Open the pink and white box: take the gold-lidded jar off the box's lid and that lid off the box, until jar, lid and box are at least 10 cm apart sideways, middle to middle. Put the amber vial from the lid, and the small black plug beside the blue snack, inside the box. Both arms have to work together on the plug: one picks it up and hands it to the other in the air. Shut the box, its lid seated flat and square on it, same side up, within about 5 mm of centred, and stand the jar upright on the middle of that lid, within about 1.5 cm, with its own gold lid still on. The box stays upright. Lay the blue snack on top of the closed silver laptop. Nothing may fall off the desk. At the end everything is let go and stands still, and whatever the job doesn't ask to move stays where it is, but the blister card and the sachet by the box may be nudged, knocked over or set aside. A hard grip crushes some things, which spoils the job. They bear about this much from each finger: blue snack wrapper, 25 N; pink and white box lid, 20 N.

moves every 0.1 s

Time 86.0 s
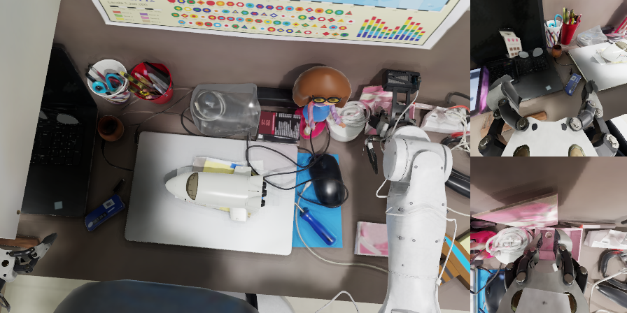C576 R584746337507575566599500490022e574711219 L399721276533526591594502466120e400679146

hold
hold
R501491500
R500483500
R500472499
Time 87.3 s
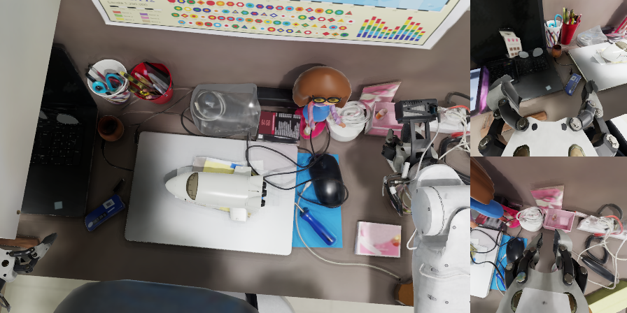C576 R581724317494568573600501507022e581710199 L399721276533526591594502466120e400679146

R499492480502496500500e510493476
R500493483501497499500
R499494487501497499500
R500497492
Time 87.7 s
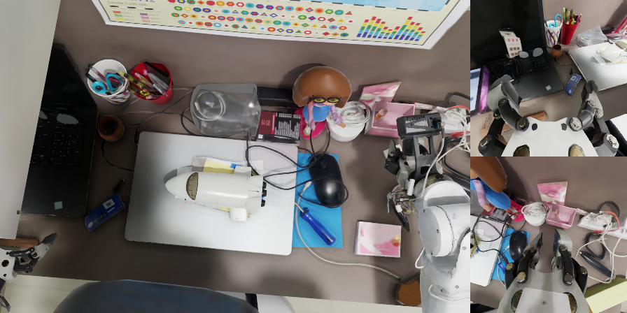C576 R580721311491566574599501511022e583708192 L399721276533526591594502466120e400679146

R500498494
R499497493501499500500
R499496493501498500500
R499496493e505495490
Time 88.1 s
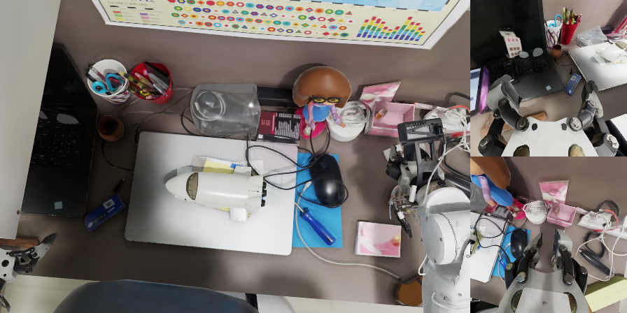C576 R580720308490566575599501513022e584708189 L399721276533526591594502466120e400679146

R499496493501498500500e505495490
R500497493
R501499496
hold
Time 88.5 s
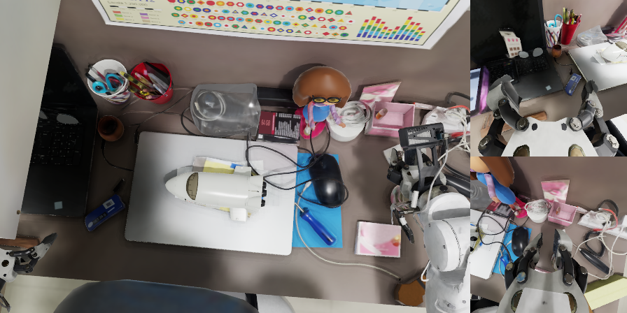C576 R580719307489565575599501514022e585707187 L399721276533526591594502466120e400679146

hold
hold
L504502501498502501460
L508505502496503502460
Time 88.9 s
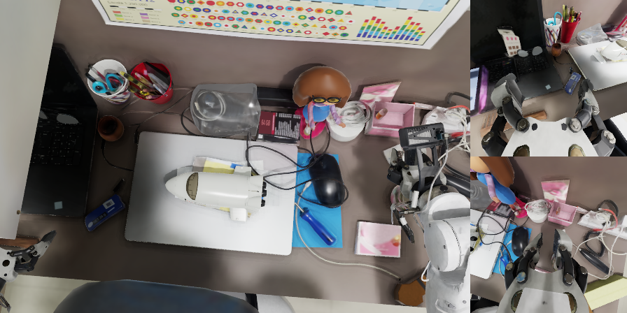C576 R580719306489565575599500514022e585707187 L400722276533529590593502465099e399679147

L514508503493506505460
L519510504490509506463
L523510506489511507475
L524511507489511507488
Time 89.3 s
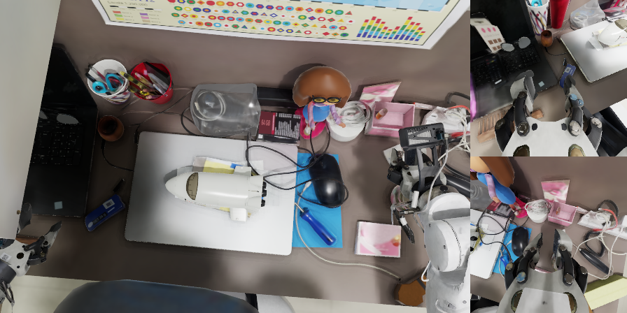C576 R580719306489565575599500514022e585707187 L407727277540546579588504453054e391680151

L525510507489511507500
L524511506488511507500
L524511506489511507500
L524511507489511508500
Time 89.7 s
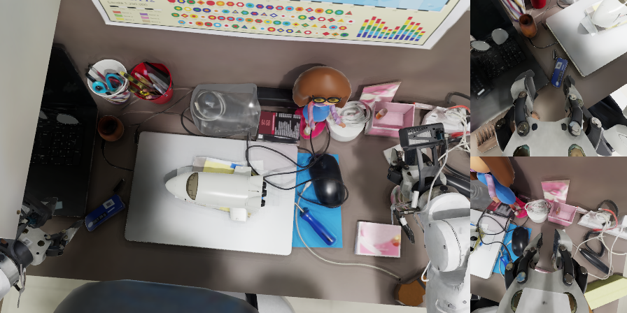C576 R580719306489565575599500514022e585707187 L415733279545561565581503441053e380683159

L523512507489511508500
L522512507490511508500
L518515507490511508500
L515514506491510508500
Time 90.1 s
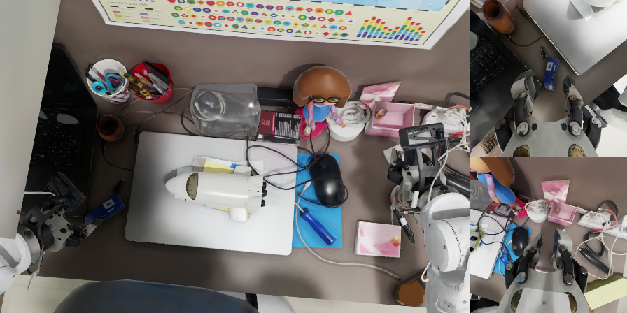C576 R580719306489565575599500514022e585707187 L424740281545578544570501428053e368688178

L510510506494507506500
L507508505496506505500
L504509503496505505500
L504508503497504504500
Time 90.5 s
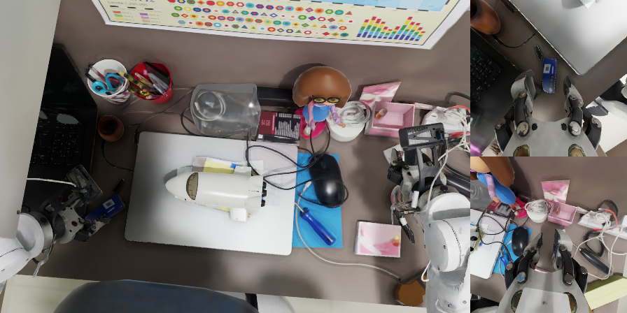C576 R580719306489565575599500514022e585707187 L427744282542584535564501423053e364690189

L503507503498503503500
L502506502498503503500
L501503501498502502500
L502503502498502502500
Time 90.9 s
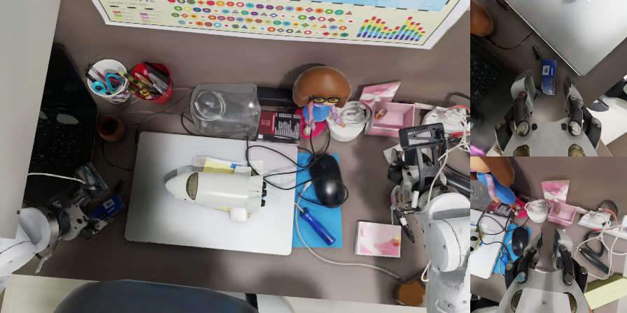C576 R580719306489565575599500514022e585707187 L428746282540586531561500421053e364691194

L501505502498502503500
L502506502498503503500
L501503502
hold
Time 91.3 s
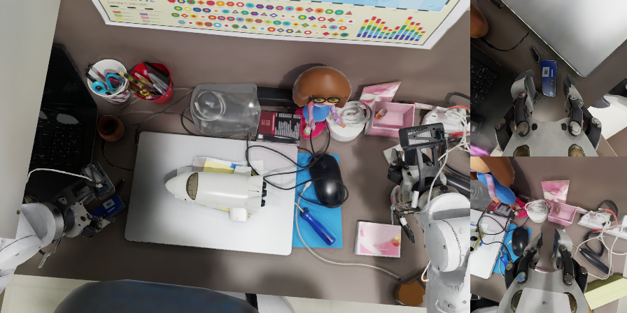C576 R580719306489565575599500514022e585707187 L429748283538588528559500419053e364692197

hold
hold
hold
L500503500500500501489
L501506500499500501489
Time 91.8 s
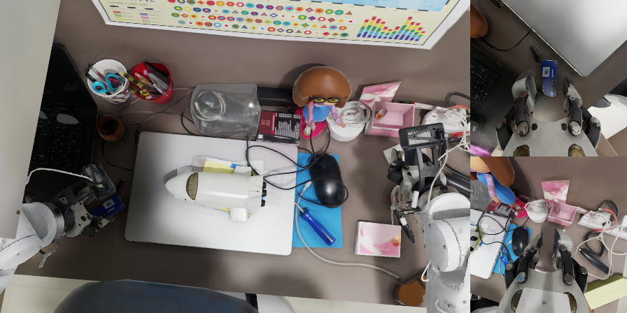C576 R580719306489565575599500514022e585707187 L429748283538589527558501419046e364692198

L501505500499500501493
L501505502
L502506502499500501500
L502505501
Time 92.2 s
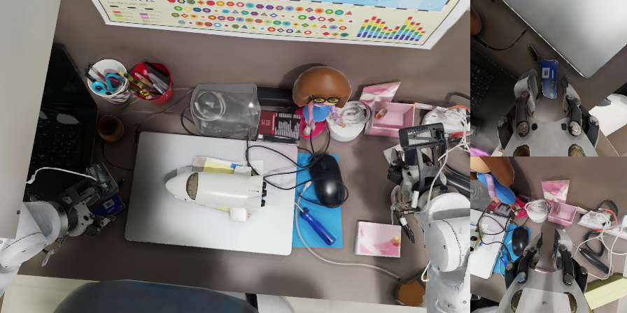C576 R580719306489565575599500514022e585707187 L429751283536590526558500418043e365693199

L502505501
L502506501
L502505501e498499504
L502505501e498498504
